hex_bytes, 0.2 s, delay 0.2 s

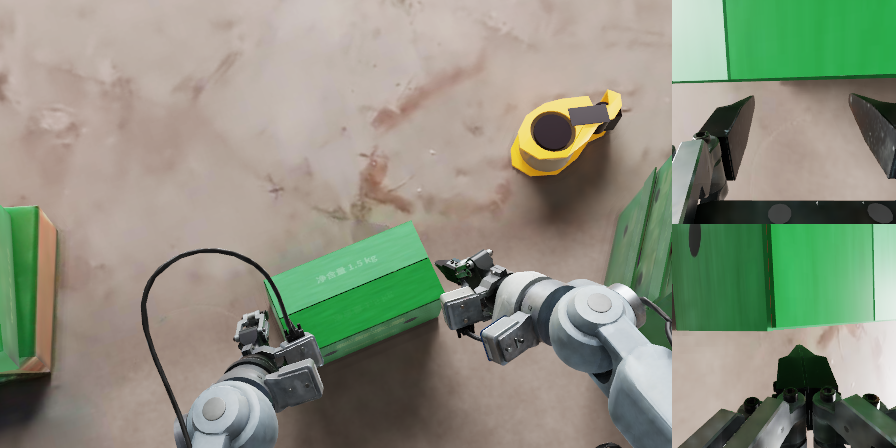R 142 1362 375, -50 73 47, -30 -65 70, 0. L -86 1371 279, 8 85 52, 34 46 -82, 59. Camera 1441, 0 95 30, 100 0 0

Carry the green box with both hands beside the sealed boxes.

87881A806800800800FED8677ED7FB80080080067E
